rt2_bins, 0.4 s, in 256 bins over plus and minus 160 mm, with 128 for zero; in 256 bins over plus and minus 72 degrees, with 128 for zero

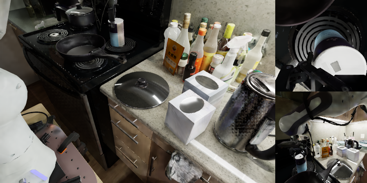R 645 370 173, 0 1 -100, 68 74 1, 88. Camera 73 -393 534, 52 52 -68, 71 -71 0

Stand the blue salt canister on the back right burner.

0 124 131 175 128 128 128 0
